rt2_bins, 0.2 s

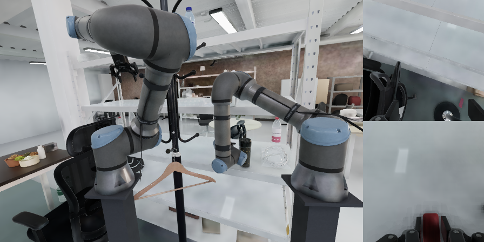R 573 -147 18, 66 -23 -72, -33 -94 0, 29. L 373 429 622, 48 0 -88, 1 -100 1, 87. Camera -565 -1 588, 97 14 -21, 13 -99 -7

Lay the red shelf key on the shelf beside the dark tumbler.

0 128 128 128 128 128 128 127 128 128 128 128 128 128 1
